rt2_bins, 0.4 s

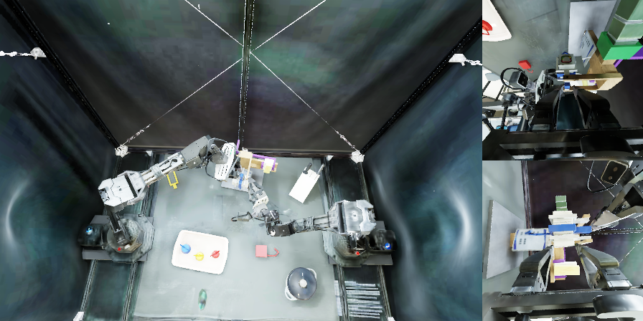R 203 -39 187, 88 48 -1, 2 -2 100, 45. L 210 4 251, -9 -45 -89, 98 -19 0, 24. Camera -205 21 1227, 44 -2 -90, 1 -100 3

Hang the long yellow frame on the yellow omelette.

0 107 115 126 129 132 130 73 132 150 148 130 126 119 152
